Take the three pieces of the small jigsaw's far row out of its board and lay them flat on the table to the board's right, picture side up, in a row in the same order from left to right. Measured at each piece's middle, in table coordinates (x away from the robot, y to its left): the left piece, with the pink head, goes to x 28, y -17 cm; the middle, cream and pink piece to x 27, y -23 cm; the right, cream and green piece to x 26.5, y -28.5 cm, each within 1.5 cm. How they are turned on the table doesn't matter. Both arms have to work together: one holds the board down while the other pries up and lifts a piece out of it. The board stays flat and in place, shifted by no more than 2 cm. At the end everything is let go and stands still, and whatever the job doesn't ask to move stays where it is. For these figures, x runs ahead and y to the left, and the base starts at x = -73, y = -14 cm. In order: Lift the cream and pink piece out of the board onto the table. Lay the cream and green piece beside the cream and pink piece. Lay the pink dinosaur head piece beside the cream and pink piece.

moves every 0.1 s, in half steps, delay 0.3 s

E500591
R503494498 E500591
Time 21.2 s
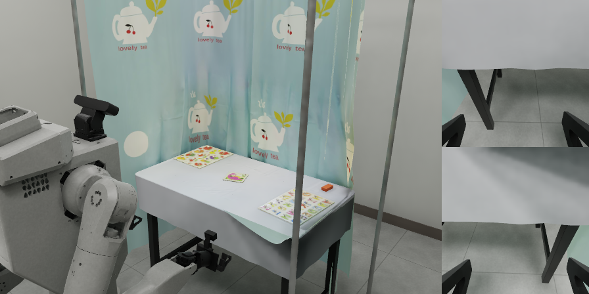C520 R497739601559533574578499438089e394733480 L397740678557533575579504438089e304732548 E500535

R503494498 E500551
R502498499 E500507
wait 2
R492482506497500502500 L502482499497500502500
R483464514494500505500 L500464500492500503500
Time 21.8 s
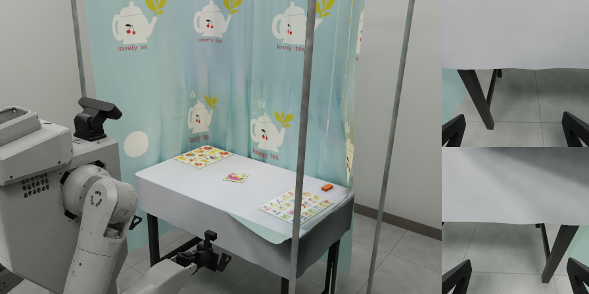C520 R497739601559533574578499438089e394733480 L397740678557533575579504438089e304732548 E500551

R470436524491500507500 L501432502491500505500
R466416532490500510500 L502416506489500506500
R465410536490500510500 L504406505488500507500
R467410536491500507500e531524562 L505406506488500507500
R466412535490500510500e607498497 L505406506489500506500
R466412535490500510500 L505408506489500506500e332446732
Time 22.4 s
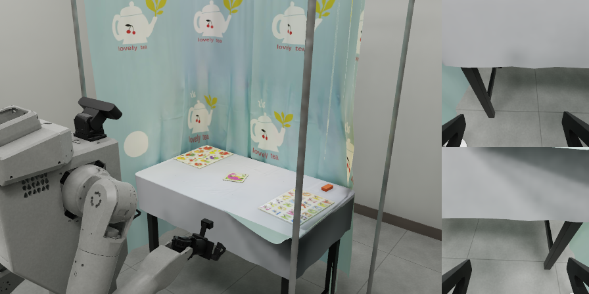C520 R491729605555545570579499438089e396735484 L396730677554545571579503439089e306734553 E500551

R461410531483498511500e852462451 L500408500486502514500e295414795
R451408531483494511500e812450472 L498402497479504519500e302382820
R450422530479494512500e757434486 L498414494482504519500e312354794
R460438514472496510500e699420490 L495426494483504521500e320332765
R463450511475496507500e646418497 L491438492480504523500e346332737
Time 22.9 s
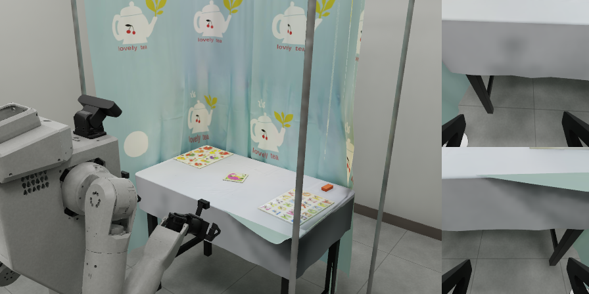C520 R486714611554549568577503437089e413736488 L397715678553549569580499439089e301733570 E500551

R474470505475498504500e588422499 L487468490480502523500e357328705
R482462512488496502500e537430504 L484470492480502523500e384338682
R495466507491502502500 L482488494483500521500e394342650
R495480504492500503500 L482502496486500518500e418378619
R498488501 L484514500490500516500e440416586
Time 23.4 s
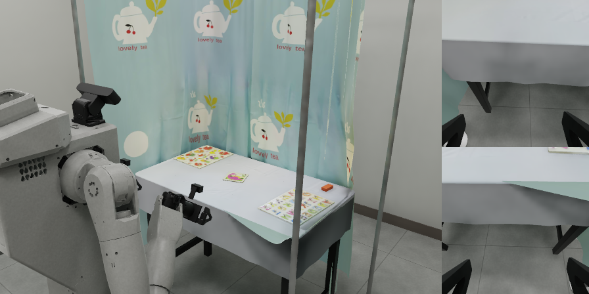C520 R478703615549559564579501438089e439724487 L399700678554553566578498438089e286717591 E500551

R502492499e500494500 L485520504494498512500e465454556
Re498506501 L492510506499500506500e488488527
Re498510501 L498498504e503510508
Re498510501 Le505514503
B505501499
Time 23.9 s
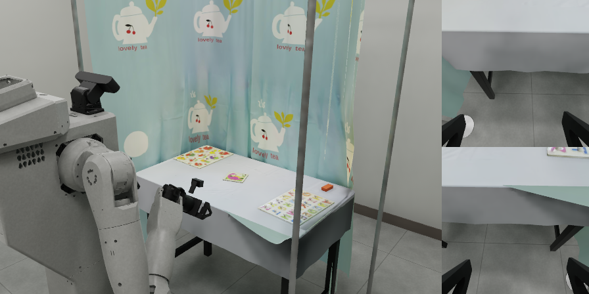C520 R478699616549561562579500438089e439716487 L397700677549561562578501438089e273698608 E500551

B510502499
B515502499
B518503499
B519504499
B520504499
B520505499
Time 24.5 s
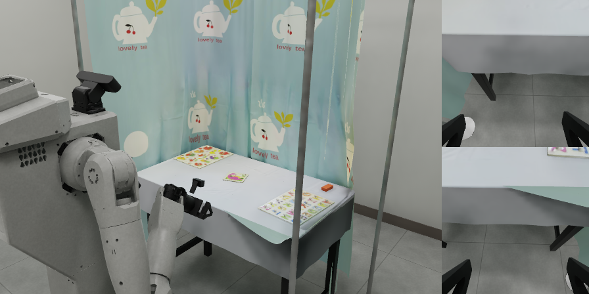C520 R479699618549562562579500438089e440716489 L398699679549561562578501438089e274697610 E500551

B520505499
B520505499
B519505499
B519504499
B519504499
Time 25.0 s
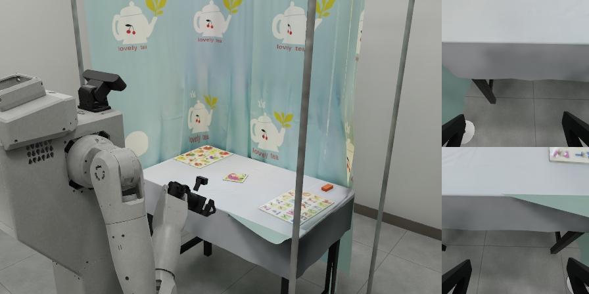C520 R482700623549562562578500438089e443716494 L401700684549561562578501438089e277697615 E500551

B519504499
B520505499
B520505499
B520505499
B520505498
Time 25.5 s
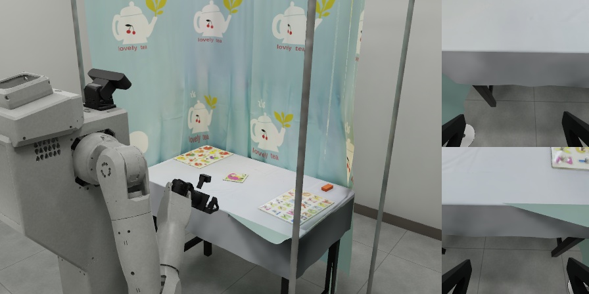C520 R485700628549562562578500438089e446716499 L405700690549561562578501437089e280697621 E500551

B519504498
B519504499
B519504499
B520505499
B520505499
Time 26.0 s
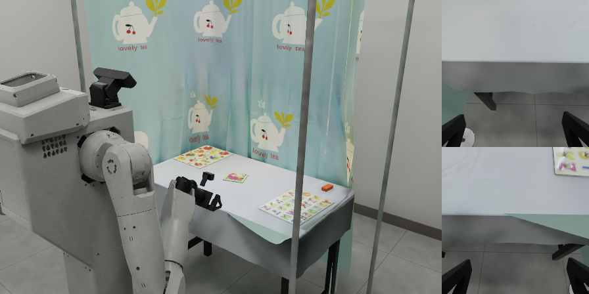C520 R488700633549562561578500437089e448716505 L408700695549561562578501437089e283697627 E500551

B520505499
B520505499
B519504499
B519504499
B519504499
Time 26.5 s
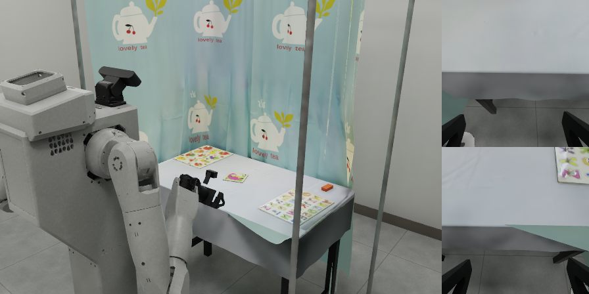C520 R491700638549562561578500437089e451716510 L411700700550561562578501437089e286697632 E500551

B520505499
B520505498
B520505498
B520505499
B519505499
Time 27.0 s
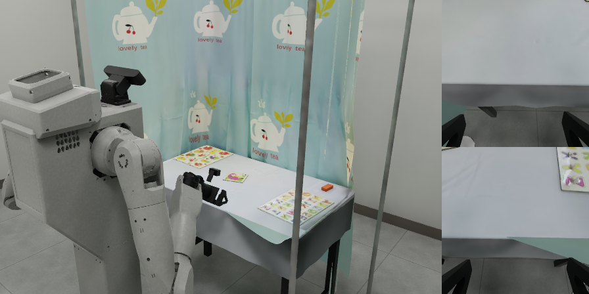C520 R494700643549562561578500437089e454716515 L414700706550561562578501437089e289697638 E500551

B519504499
B519504499
B519504499
B520505499
B520505499
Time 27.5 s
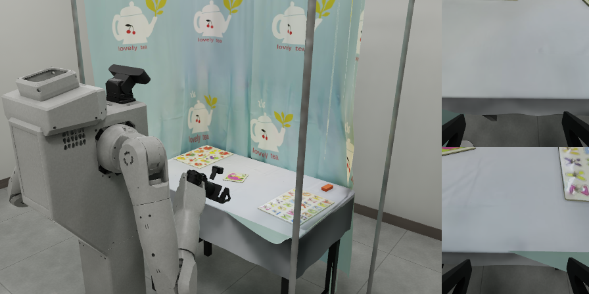C520 R497700649550562561578500437089e456716520 L417700711550561562577501437089e292697644 E500551

B520505499
B520505498
B520504499
B519504499
B519504499
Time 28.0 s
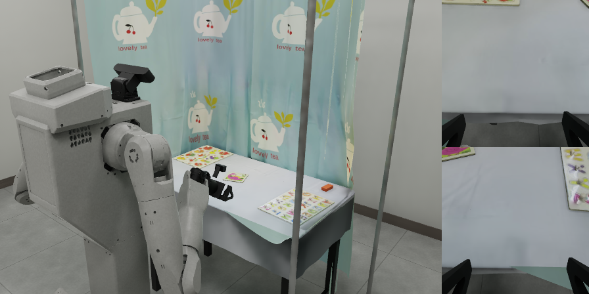C520 R500700654550562561578500437089e459716526 L420700716550561561577501437089e295697649 E500551

B519505499
B519505499
B520505499
B520505498
B520504498
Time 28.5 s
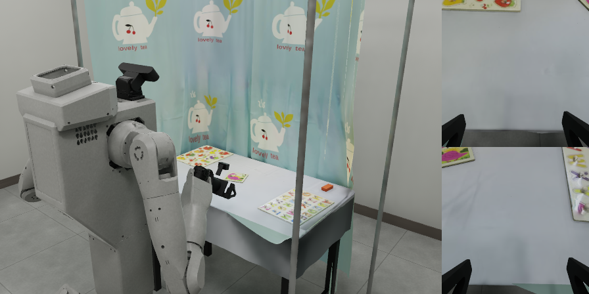C520 R503700659550562561577500437089e462716531 L424700722550561561577501436089e298697655 E500551

B520504499
B519504499
B519505499
B519505499
B519505499
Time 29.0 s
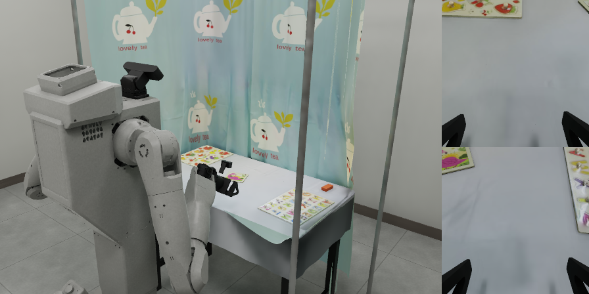C520 R506700664550562561577500436089e465716536 L427700727550561561577501436089e301697660 E500551

B520505499
B520504499
B520504499
B520504498
B520505498
